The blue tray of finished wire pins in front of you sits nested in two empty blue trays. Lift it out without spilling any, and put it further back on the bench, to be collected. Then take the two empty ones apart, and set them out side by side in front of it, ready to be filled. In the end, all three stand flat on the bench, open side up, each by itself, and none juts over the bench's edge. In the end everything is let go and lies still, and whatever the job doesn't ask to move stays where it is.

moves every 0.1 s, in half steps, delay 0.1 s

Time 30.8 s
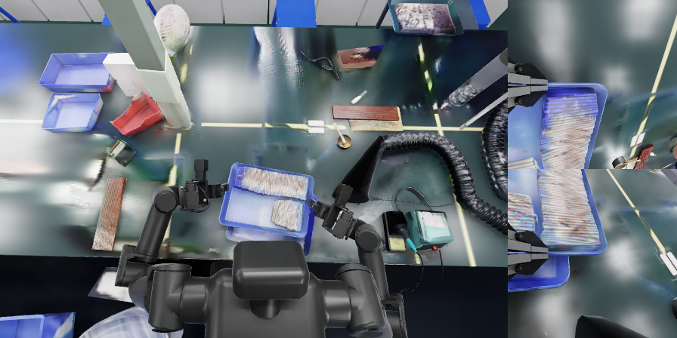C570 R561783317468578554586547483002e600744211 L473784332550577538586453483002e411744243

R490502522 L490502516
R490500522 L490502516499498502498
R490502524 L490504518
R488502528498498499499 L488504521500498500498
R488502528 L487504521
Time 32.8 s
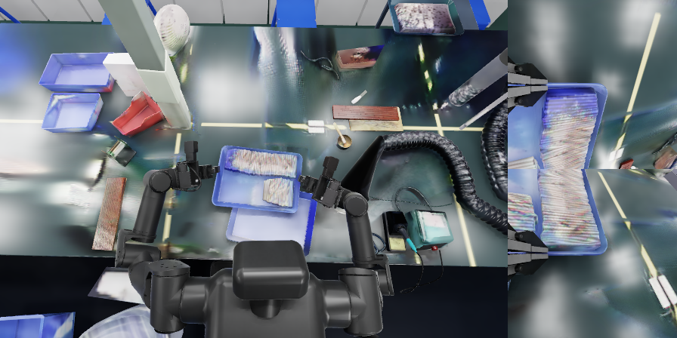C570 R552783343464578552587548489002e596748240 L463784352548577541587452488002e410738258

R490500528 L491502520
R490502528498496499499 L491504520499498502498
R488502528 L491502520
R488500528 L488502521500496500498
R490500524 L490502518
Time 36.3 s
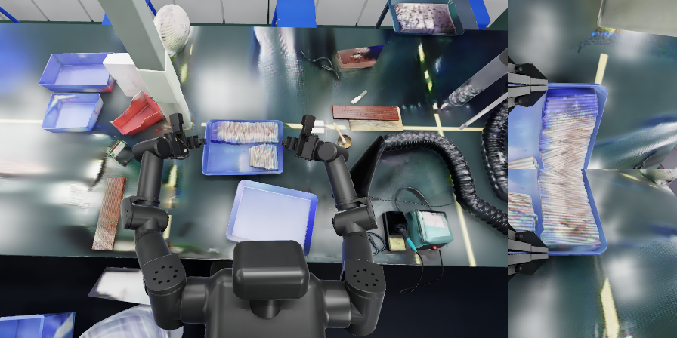C570 R535788388459578548588548499002e582728286 L445788387543578546588452499002e419722286

R495514513 L499516510
R496510507 L500512506
R497510503 L501510503
R499514504e501486509 L501512503
R497516503e501486511 L501514503
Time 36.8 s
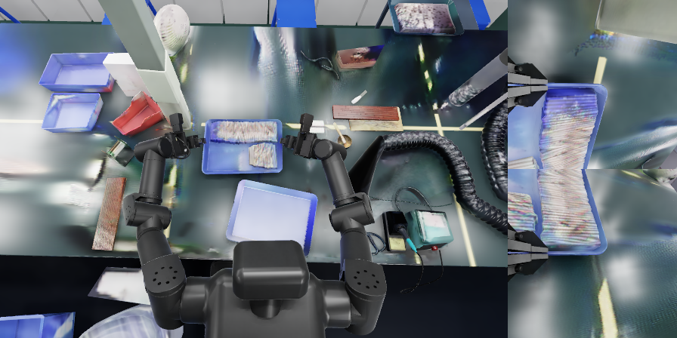C570 R534790390459578547588547499002e579725289 L444791388542578547588452500002e421721288

R501514503 L503514503
R499512504 L503512503
R499512504 L502510501
R499510502500498500499 L502510501
R499510502 L504510501
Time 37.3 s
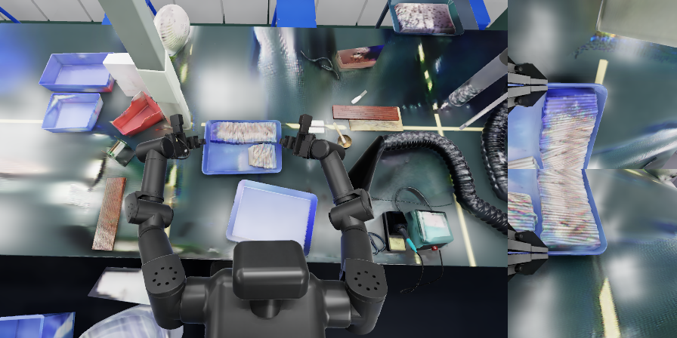C570 R534793391459578547588547499002e578723291 L444793389542578547588452500002e422720289

R499510502 L501510503
R497508501 L499508502
R497508501 L502508501
R497508501 L502508501
R499508502 L502508501
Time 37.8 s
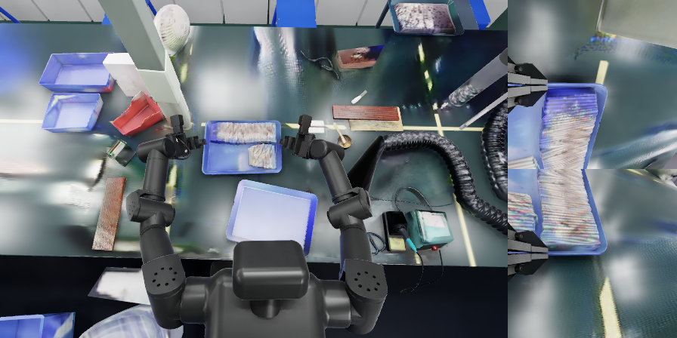C570 R533795392458578547588548500002e577722292 L444795389542578547588452500002e424719290

R499506502 L502508501
R500508500 L502508501
R500508500 L503510499
R500510500 L503510499
R500508500 L503508499
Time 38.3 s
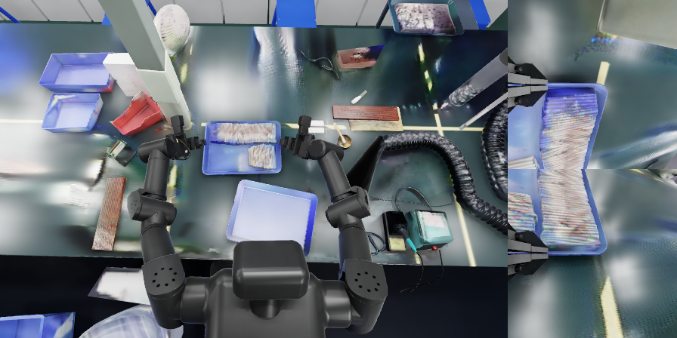C570 R533797392458578547588548500002e576721292 L443797390542577547588452500002e425719291

R501506498 L503506499
R501506498 L504504499
R501506498 L504504499
R501506496 L504502499
R501504496 L504502499
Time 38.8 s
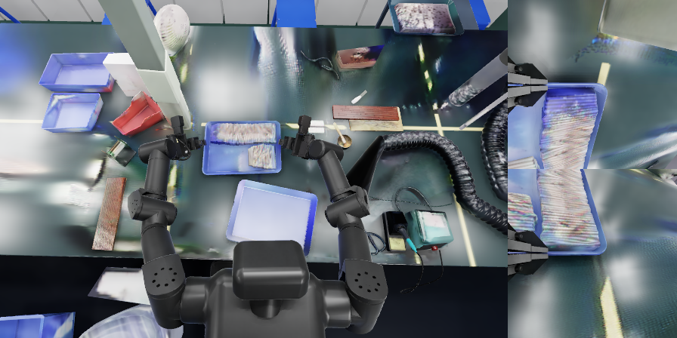C570 R533797392458578547588548500002e575721293 L443797390542578547588452500002e425719291

R501504496
R501504498
R501504498
R501504498
hold
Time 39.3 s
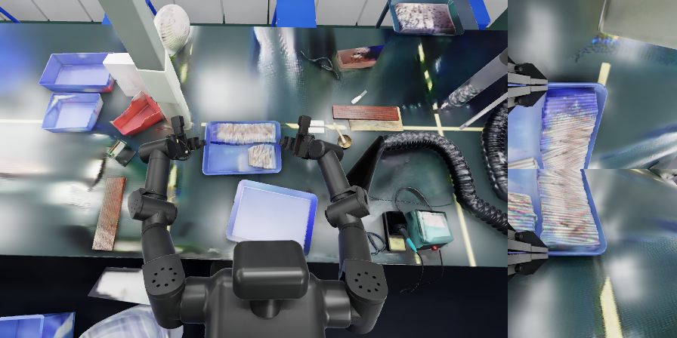C570 R533797392458578547588548500002e575721293 L443798390542578547588453500002e425719291

hold
R501502498500498500519 L502500501500500500518
R501502498500498500519 L502500501500500500518
R499500497500500500514 L500500500500500500514
R496496501 L496502499
R496496501
R497496501
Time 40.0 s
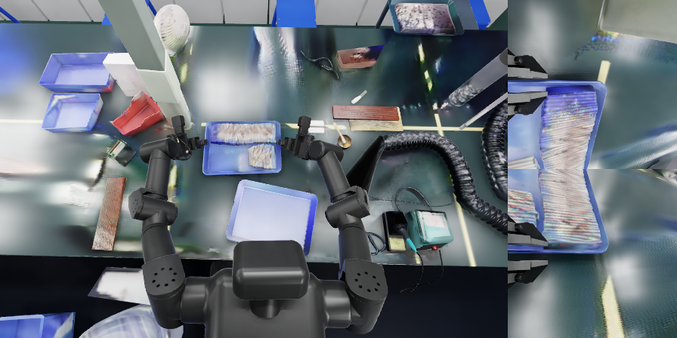C570 R534798392459578547588547500019e575721292 L444797390542578547588453499019e426719291

R497496501
R499496502 L496500499
R502496501 L496496499
R513476500 L485476499
R525456500 L477456499
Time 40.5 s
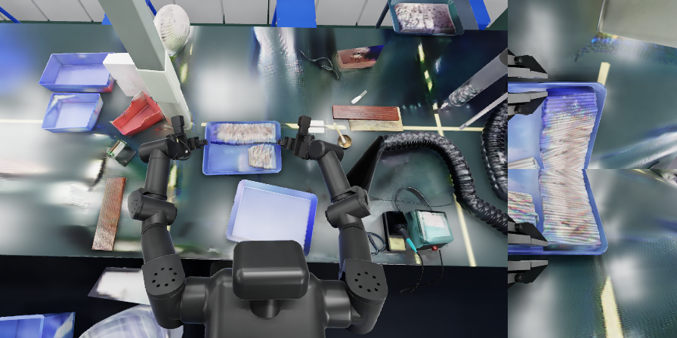C570 R534796392458578547588547500019e577722291 L443797390542578547588453500019e424720290

R531444466498502499494 L496440467499502502494
R529440427496502499494 L524436430499504504494
R527442408498502499500 L535442410499508502495
R527444408498502499500 L533444410499508502500
R527444408498502499500 L530440411499506504500
